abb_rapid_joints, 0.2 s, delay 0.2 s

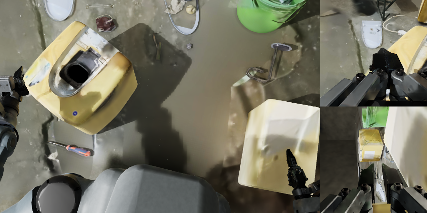R joints -146 37 58 106 126 -11 -45, 271 -407 364, 91 35 -21, -16 -16 -97, 12. L joints 149 -45 -85 -122 -72 -2 -7, 337 568 433, 88 24 -42, 26 -97 0, 0. Camera 104 17 1443, 20 5 -98, 23 -97 0
T_ROB_R: MoveAbsJ [-146.4,37.5,58.2,106.2,125.9,-11.1,-45.1], vmax, fine, tool0;
T_ROB_R: g_MoveTo 11.8;
T_ROB_L: MoveAbsJ [149.1,-44.6,-85.0,-121.5,-72.2,-2.4,-7.5], vmax, fine, tool0;
T_ROB_L: g_MoveTo 0.0;

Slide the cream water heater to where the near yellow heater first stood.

T_ROB_R: MoveAbsJ [-148.0,37.3,61.1,97.7,125.4,-17.9,-51.5], vmax, fine, tool0;
T_ROB_R: g_MoveTo 11.0;
